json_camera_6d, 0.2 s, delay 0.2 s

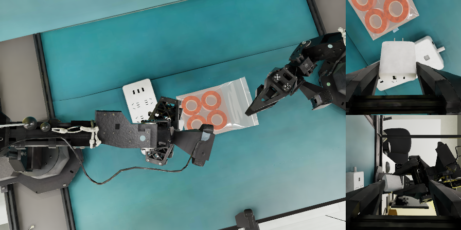R 192 -13 798, -70 70 -12, -1 -18 -98, 60. L -6 30 829, 20 -3 98, -24 97 8, 47. Camera 980, -1 -20 -98
{"right": {"position": [0.192, -0.013, 0.798], "rotation": [0.712, 0.689, -0.136, -0.010, -0.184, -0.983], "gripper": 0.060}, "left": {"position": [-0.006, 0.030, 0.829], "rotation": [0.950, 0.249, -0.187, -0.238, 0.968, 0.079], "gripper": 0.047}}

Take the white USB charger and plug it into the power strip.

{"right": {"position": [0.192, -0.012, 0.798], "rotation": [0.712, 0.689, -0.136, -0.009, -0.185, -0.983], "gripper": 0.061}, "left": {"position": [-0.028, 0.021, 0.845], "rotation": [0.983, -0.023, 0.181, 0.044, 0.992, -0.116], "gripper": 0.002}}
